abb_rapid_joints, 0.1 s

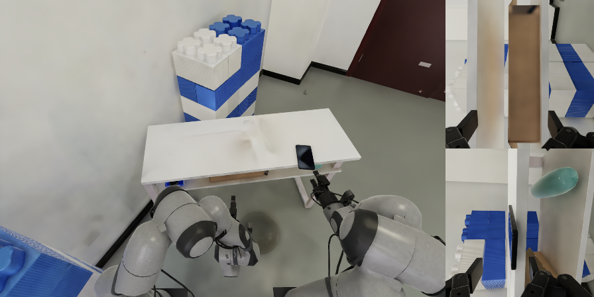R joints 9 -1 -40 -159 136 113 -78, 516 -437 776, 98 16 -11, -11 -4 -99, 62. L joints -39 37 -19 -141 130 84 -81, 456 -36 649, 100 -7 0, 0 0 -100, 88. Camera -54 8 1706, 63 1 -78, -1 -100 -1
T_ROB_R: MoveAbsJ [9.0,-0.9,-40.5,-159.3,135.6,112.7,-77.9], vmax, fine, tool0;
T_ROB_R: g_MoveTo 61.9;
T_ROB_L: MoveAbsJ [-38.9,36.7,-18.8,-141.1,130.5,83.8,-80.7], vmax, fine, tool0;
T_ROB_L: g_MoveTo 87.9;

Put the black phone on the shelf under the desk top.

T_ROB_R: MoveAbsJ [9.1,0.5,-40.6,-160.8,137.1,108.6,-77.9], vmax, fine, tool0;
T_ROB_R: g_MoveTo 62.2;
T_ROB_L: g_MoveTo 88.4;
